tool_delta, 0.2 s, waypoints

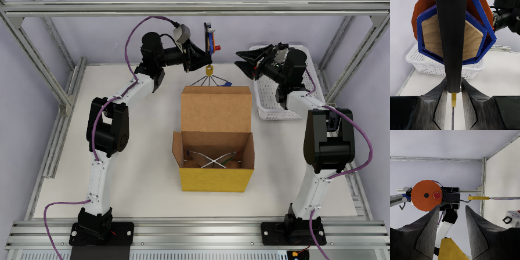R 147 673 688, -71 0 71, 2 100 1, 39. L 41 678 694, 98 -8 17, 16 -5 -99, 18. Camera 954, -1 86 51, 100 1 0

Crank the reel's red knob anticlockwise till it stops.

R477481497505489500501 L490501503500498497482
